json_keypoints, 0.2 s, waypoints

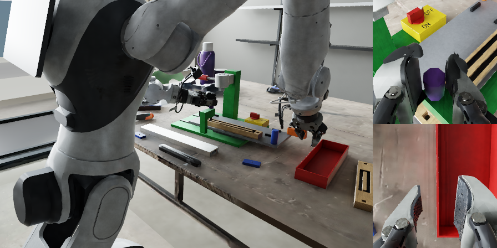R 425 -407 105, 57 7 -82, 12 -99 0, 31. L 441 -9 133, 77 -60 -20, -61 -79 -1, 20. Camera -370 -711 445, 64 68 -36, 73 -68 0
{"right": {"points": [356.8, -416.0, 203.1, 422.1, -381.8, 105.0, 428.5, -432.8, 104.9]}, "left": {"points": [348.3, 63.0, 157.4, 429.1, -24.6, 132.7, 453.4, 6.6, 133.2]}}

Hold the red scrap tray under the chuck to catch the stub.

{"right": {"points": [357.1, -416.0, 203.3, 422.2, -382.1, 105.1, 428.5, -431.7, 105.0]}, "left": {"points": [348.8, 64.2, 156.0, 422.1, -32.5, 131.6, 459.6, 14.8, 131.8]}}
